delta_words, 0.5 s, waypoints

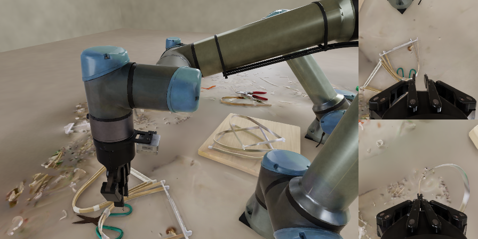R -29 505 1173, 0 100 8, 44 8 -90, 1. L -133 398 362, -5 100 -2, -4 -2 -100, 28. Camera 594, 0 48 88, 100 0 0

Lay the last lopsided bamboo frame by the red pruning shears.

R right 135 down 2 away 111 tipnear 1 cw 3 close 1 L right 0 close 1
